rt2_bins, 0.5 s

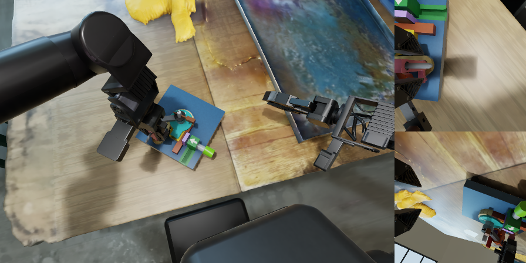R 386 -227 170, 68 56 -47, 7 60 80, 33. L 389 111 105, -2 2 -100, 63 78 0, 36. Camera 170 38 709, 31 -8 -95, -25 -97 0

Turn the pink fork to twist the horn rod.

0 128 128 128 128 128 128 171 128 128 150 128 128 128 163
